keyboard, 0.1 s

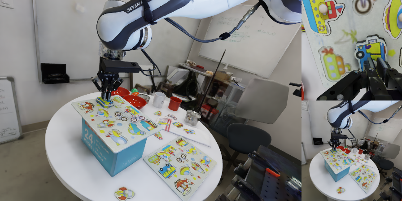R -123 286 556, 0 100 0, -80 0 -60, 11. Camera 485, 10 42 90, 97 -24 0

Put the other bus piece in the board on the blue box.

> f1 w1 x11
